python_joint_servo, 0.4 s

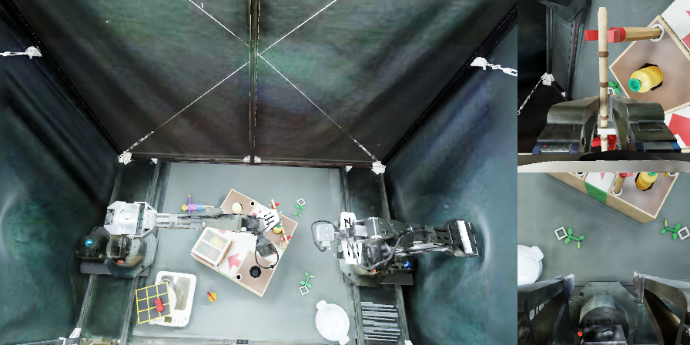R joints 1 -42 25 0 93 1, -3 -291 284, 2 23 -97, 100 0 2, 59. L joints 4 18 -5 19 36 64, 93 -112 198, 23 -66 -72, -23 68 -69, 6. Camera -220 -21 1244, 43 -1 -90, 3 -100 3
right.servo_j([0.011, -0.728, 0.435, -0.009, 1.620, 0.021])
right.gripper.move(0.059)
left.servo_j([0.078, 0.317, -0.094, 0.327, 0.620, 1.117])
left.gripper.move(0.006)

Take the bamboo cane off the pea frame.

right.gripper.move(0.060)
left.servo_j([0.061, 0.254, -0.351, 0.173, 0.886, 1.343])
left.gripper.move(0.000)
